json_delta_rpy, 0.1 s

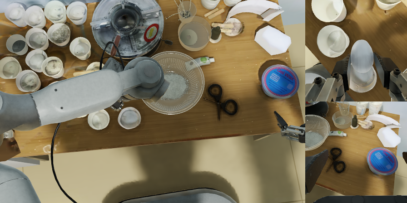R 296 -342 270, 77 20 -60, 27 -96 2, 100. L 397 119 117, 3 27 -96, 76 -63 -16, 32. Camera 149 41 1237, 20 -3 -98, -13 -99 0

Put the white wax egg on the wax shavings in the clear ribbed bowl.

{"left": {"position": {"x": 4.3, "y": -14.7, "z": 0.1}, "rotation": {"roll": -0.4, "pitch": -0.8, "yaw": -0.5}, "grip": 0.20}}
